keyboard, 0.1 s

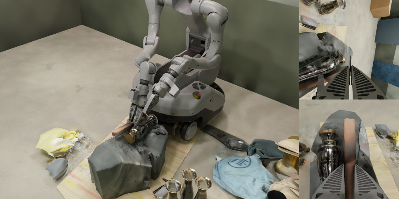R -96 1151 1436, -26 88 -39, -78 5 63, 27. L -21 1010 1364, -59 57 -57, -30 -81 -50, 5. Camera 1470, 0 56 83, 100 0 0

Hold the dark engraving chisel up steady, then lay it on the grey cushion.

R> f2 x27 L> x3
